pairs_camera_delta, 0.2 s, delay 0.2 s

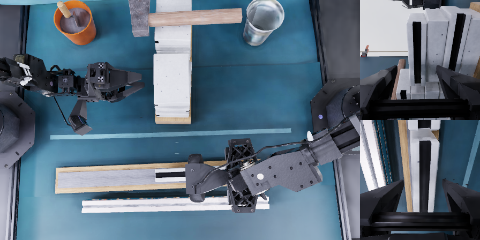R 132 123 745, 2 12 99, -4 -99 12, 53. L -98 -87 733, 100 -1 0, 0 20 98, 55. Camera 847, 0 -20 -98

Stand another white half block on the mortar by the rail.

R: position x=+0 y=-2 z=-7 rotation rx=+0.0 ry=+0.1 rz=+0.1 grip=+1 | L: position x=+0 y=+0 z=+0 rotation rx=+0.0 ry=+0.1 rz=-0.1 grip=-1
